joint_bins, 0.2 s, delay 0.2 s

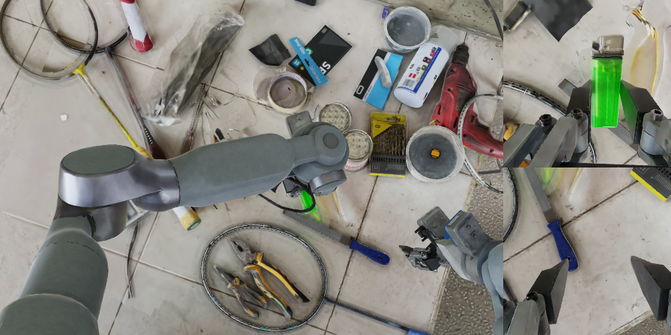R joints -56 51 0 88 -5 -34 -51, 405 -184 122, 18 40 -90, 89 -46 -3, 56. L joints 20 -74 48 -64 -138 -1 -69, 433 35 64, 1 0 -100, 62 -78 0, 23. Camera 110 28 1452, 23 8 -97, 34 -94 0

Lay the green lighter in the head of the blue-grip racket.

128 128 128 128 128 128 128 143 138 134 126 111 130 104 126 0
